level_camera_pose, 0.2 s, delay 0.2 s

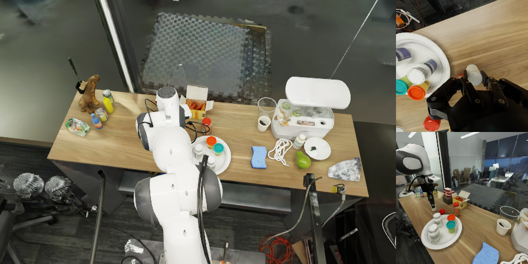R -117 1117 655, 0 100 1, -90 0 43, 32. Camera 1198, 0 85 52, 100 0 0
R471779414500600501410500543032

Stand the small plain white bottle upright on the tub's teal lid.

R484762410500600500409500541000
